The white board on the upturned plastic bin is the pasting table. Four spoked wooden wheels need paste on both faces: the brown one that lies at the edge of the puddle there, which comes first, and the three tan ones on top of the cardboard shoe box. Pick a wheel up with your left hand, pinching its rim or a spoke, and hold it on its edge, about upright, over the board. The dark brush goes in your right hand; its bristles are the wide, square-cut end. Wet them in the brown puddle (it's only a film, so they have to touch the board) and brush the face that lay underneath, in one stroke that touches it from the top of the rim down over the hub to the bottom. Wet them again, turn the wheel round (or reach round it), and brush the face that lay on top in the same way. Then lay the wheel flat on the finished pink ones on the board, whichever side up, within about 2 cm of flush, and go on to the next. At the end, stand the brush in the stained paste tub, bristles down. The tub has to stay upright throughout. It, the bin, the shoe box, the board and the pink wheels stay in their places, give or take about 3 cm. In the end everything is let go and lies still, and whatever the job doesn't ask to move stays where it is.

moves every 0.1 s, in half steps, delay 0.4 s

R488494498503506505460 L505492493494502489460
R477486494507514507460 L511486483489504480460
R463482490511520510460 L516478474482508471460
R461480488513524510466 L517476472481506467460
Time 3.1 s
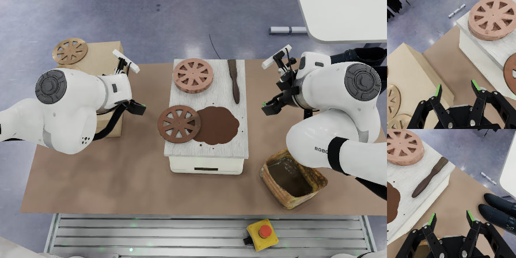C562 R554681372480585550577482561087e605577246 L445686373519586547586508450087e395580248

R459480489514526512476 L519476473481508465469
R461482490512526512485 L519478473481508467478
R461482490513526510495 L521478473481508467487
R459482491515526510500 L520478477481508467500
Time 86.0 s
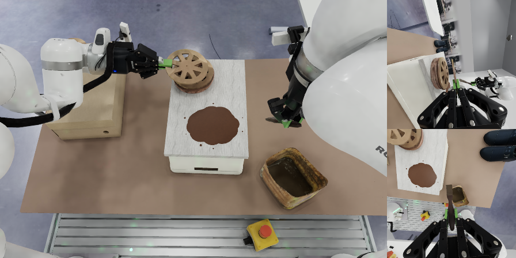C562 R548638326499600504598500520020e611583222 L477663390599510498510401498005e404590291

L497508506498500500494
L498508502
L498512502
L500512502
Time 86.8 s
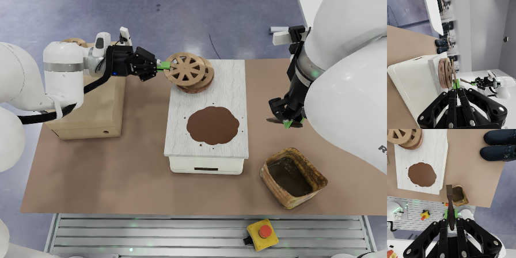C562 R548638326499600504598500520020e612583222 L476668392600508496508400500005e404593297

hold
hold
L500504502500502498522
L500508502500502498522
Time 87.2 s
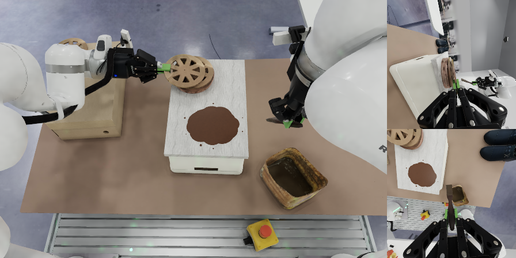C562 R548638326499600504598500520020e612583222 L476670392600508496508400500005e404594298

L498510502500500500522
L500508500500500500514
L484502499510500500505
L466502499520500499500
L456500497529502498500
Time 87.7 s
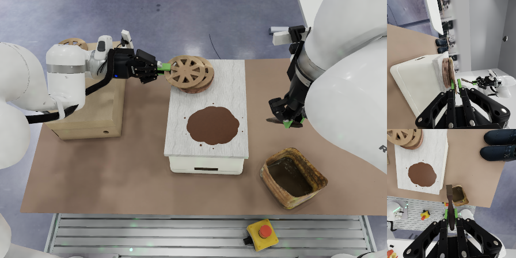C562 R548638326499600504598501520020e612583222 L476671392600507496507400500018e404595299

L462498494535504499500
L483494493535504499500
L495492491535504499500
L502492490535504499500
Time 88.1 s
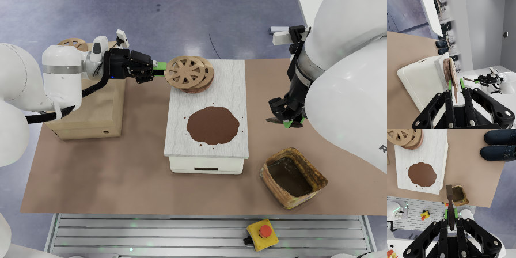C562 R548638326499600504598501520020e612583222 L471672393600507497506401489028e403595299

L500494490533502499500
L502494490531502499500
L502494490529502498500
L515498494516500501500
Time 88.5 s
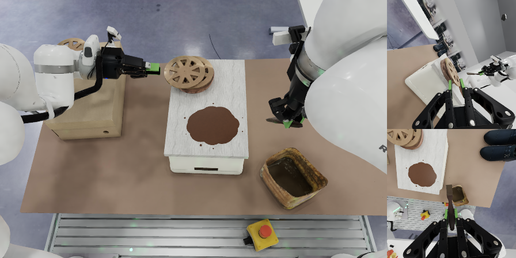C562 R548638326499600504598501520020e612583222 L467670392600507496505407463028e402594299

L525500496
L535500497
L533500497
L529500498
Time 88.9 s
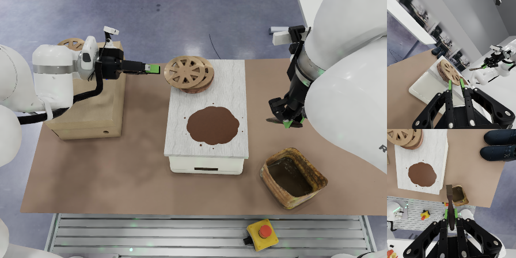C562 R548638326499600504598501520020e612583222 L468669391600507496503417444028e402593297

L527500498
L516498499
L504498499
L478494500
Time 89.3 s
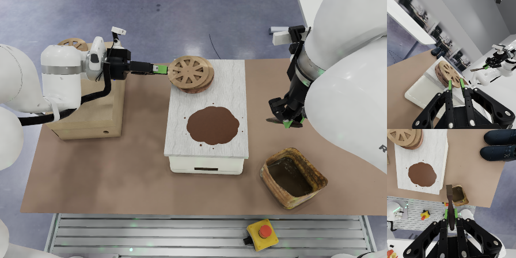C562 R548638326499600504598501520020e612583222 L474669390600507496503418443028e403593297

L459490502
L441486501
L437486504498500502500
L436488510495496503500
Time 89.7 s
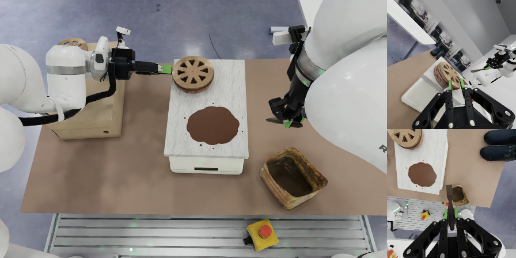C562 R548638326499600504598501520020e612583222 L476669390600507496504418443028e404593296

L437488512495494505500
L439490515493492505500
L441492517491492507500
L438492520493492507500
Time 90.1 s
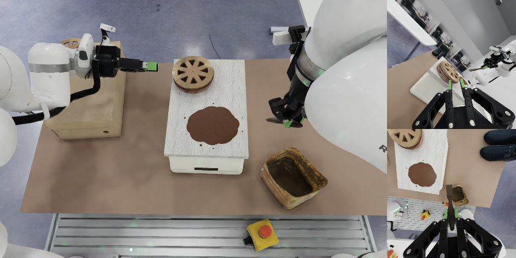C562 R548638326499600504598501520020e612583222 L464666392600507498505417444028e401592296

L440490521493492507500
L438492520491492507500
L438494519491492507500
L438494520491492507500
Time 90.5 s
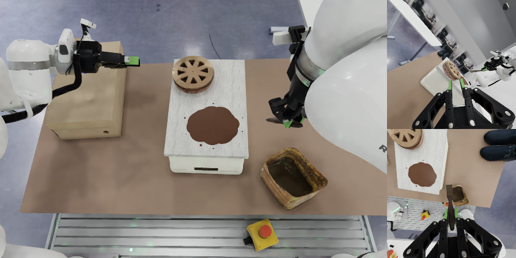C562 R548638326499600504598501520020e612583222 L451665396599511504512415449028e397591294

L440496521493492507500
L440498521493492505500
L438500520493492505500
L436504518493494505500
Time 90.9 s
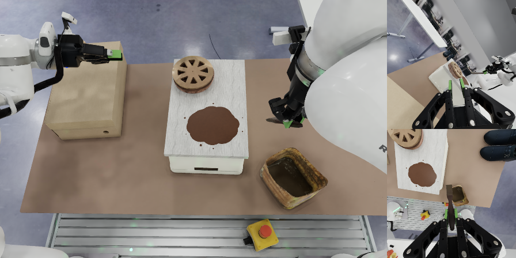C562 R548638326499600504598501520020e612583222 L437663401598516510519413455028e395591294

L438504520493496505500
L440506521493496503500
L438508520493496503500
L438510519495496503500
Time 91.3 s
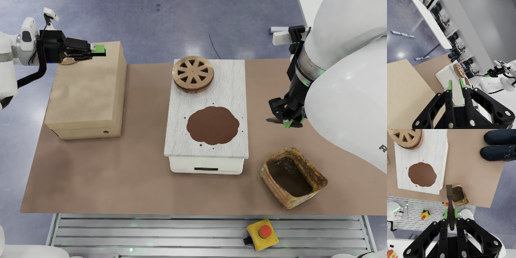C562 R548638326499600504598501520020e612583222 L424663406597521516525412461028e392592295

L438510519495496503500
L438514519495496503500
L438516519
L439518517497500504500
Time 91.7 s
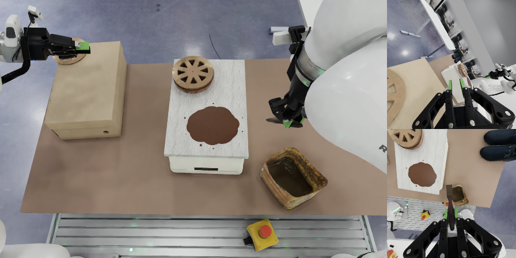C562 R548638326499600504598501520020e612583222 L410664410595524519529411466028e389595299

L440520519495498503500
L440518519
L441518517
L438518519498498502500
